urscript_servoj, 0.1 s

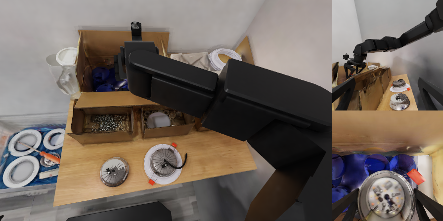R joints -84 32 90 -93 -90 -60 52, 582 -154 143, 55 1 -84, 2 -100 0, 82. L joints 26 -58 -61 108 29 -24 54, 286 129 147, 9 -87 48, -95 -22 -22, 98. Camera 237 -144 503, 47 -19 -86, -14 -98 14
servoj([-1.4678, 0.5501, 1.5675, -1.6200, -1.5623, -1.0545, 0.9018]) # right
rq_move(47) # right
servoj([0.4500, -1.0112, -1.0566, 1.8832, 0.5123, -0.4239, 0.9477]) # left
rq_move(6) # left

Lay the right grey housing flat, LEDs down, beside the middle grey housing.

servoj([-1.5028, 0.5760, 1.4973, -1.6849, -1.5907, -1.0393, 0.8945]) # right
rq_move(151) # right
servoj([0.4513, -1.0109, -1.0575, 1.8914, 0.5158, -0.4312, 0.9506]) # left
rq_move(3) # left
